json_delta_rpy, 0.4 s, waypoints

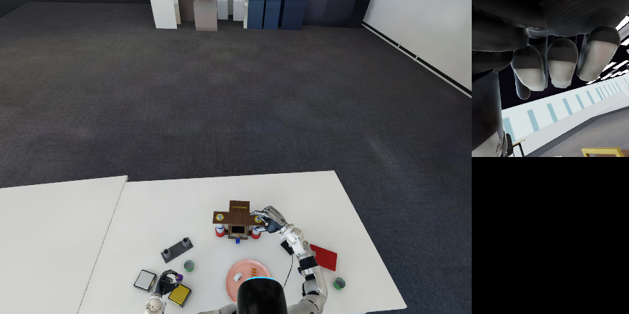R 353 -36 248, 6 82 -57, -68 -38 -62, 43, tips -15 -69 126, -15 -125 125, -1 -82 78, 13 -84 73, 29 -89 66. L 197 256 88, 50 -83 -26, 78 56 -29, 23, tips 21 73 133, 19 108 131, 20 80 82, 32 83 74, 44 86 63. Camera -127 66 1125, 68 -3 -73, -1 -100 3

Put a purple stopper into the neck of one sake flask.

{"right": {"position": {"x": -26.2, "y": 39.7, "z": 23.2}, "rotation": {"roll": -2.8, "pitch": -10.9, "yaw": 8.5}, "grip": 0.47, "thumb": {"thumb_x": 0.5, "thumb_y": -1.3, "thumb_z": -0.2}, "index": {"index_x": 0.3, "index_y": 1.1, "index_z": -0.1}}, "left": {"position": {"x": 44.8, "y": -71.2, "z": 40.8}, "rotation": {"roll": -29.9, "pitch": -3.5, "yaw": -7.5}, "grip": 0.00, "index": {"index_x": 0.0, "index_y": -0.1, "index_z": 0.0}}}
